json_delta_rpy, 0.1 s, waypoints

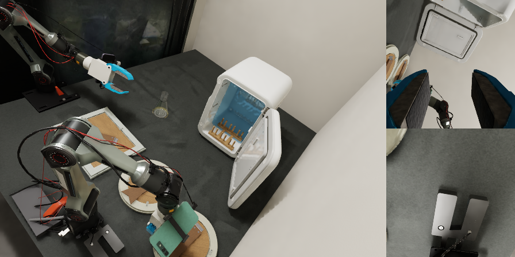R 200 -487 45, 4 8 -100, -90 -42 -7, 25. L 277 60 227, 54 -84 -1, 36 22 91, 49. Camera -44 -707 863, 52 50 -69, 83 -50 27

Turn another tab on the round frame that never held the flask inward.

{"right": {"position": {"x": 0.2, "y": 0.1, "z": -7.2}, "rotation": {"roll": 0.7, "pitch": 0.1, "yaw": -0.2}}, "left": {"position": {"x": -0.9, "y": -0.3, "z": -0.5}, "rotation": {"roll": 0.1, "pitch": -0.2, "yaw": -0.1}}}
